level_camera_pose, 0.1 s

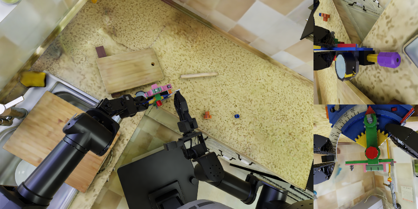R 188 668 178, -31 -5 95, 12 -99 -1, 14. L 56 716 151, 65 71 28, -39 -1 92, 6. Camera 799, 14 97 19, 99 -14 0
R547667294469495595512401499014 L514679288565571528461499592006

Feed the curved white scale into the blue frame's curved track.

R546668293467496594516401501000 L515679287565571527462500592000
